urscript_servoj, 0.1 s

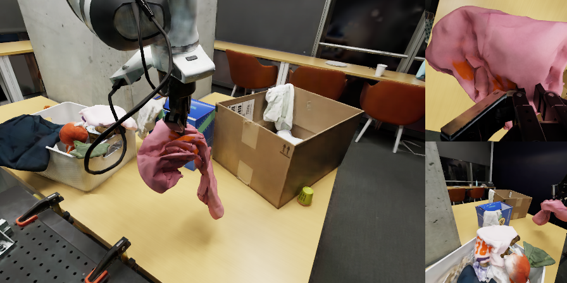R joints -13 5 -1 -129 10 143 44, 560 -124 328, 18 7 -98, 90 40 19, 15. Camera 169 -445 612, 73 43 -52, 54 -84 7
servoj([-0.2323, 0.0873, -0.0150, -2.2490, 0.1718, 2.4948, 0.7729])
rq_move(212)

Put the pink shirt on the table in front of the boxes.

servoj([-0.2710, 0.1521, -0.0405, -2.1765, 0.1909, 2.4659, 0.6940])
rq_move(255)
